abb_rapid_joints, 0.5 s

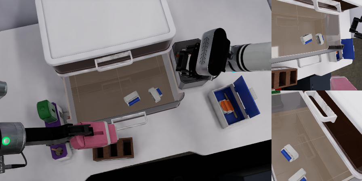R joints 25 92 -92 -94 60 76 -44, 417 -162 239, 39 43 -82, 89 -40 21, 44. L joints -25 -69 93 101 -110 -83 -31, 264 123 349, -2 -72 -70, -1 -70 72, 33. Camera 159 27 978, 27 -6 -96, -21 -98 0
T_ROB_R: MoveAbsJ [24.8,92.4,-92.0,-94.4,59.9,75.9,-43.9], vmax, fine, tool0;
T_ROB_R: g_MoveTo 43.6;
T_ROB_L: MoveAbsJ [-24.7,-68.9,92.5,101.4,-110.1,-83.3,-31.1], vmax, fine, tool0;
T_ROB_L: g_MoveTo 33.0;

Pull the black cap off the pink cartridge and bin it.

T_ROB_R: MoveAbsJ [25.1,93.9,-96.6,-89.7,53.9,70.1,-44.3], vmax, fine, tool0;
T_ROB_R: g_MoveTo 0.0;
T_ROB_L: g_MoveTo 0.5;
